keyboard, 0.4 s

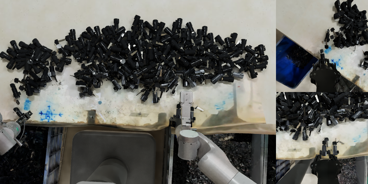R 154 1252 1, 1 94 34, 100 0 -4, 29. L -463 1243 1, -9 96 27, 79 -10 61, 29. Camera 1292, -1 100 8, 100 1 0

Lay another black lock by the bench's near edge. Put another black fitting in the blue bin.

R> f4 s5 x29 L> a42 f1 s18 k1 q3 x29
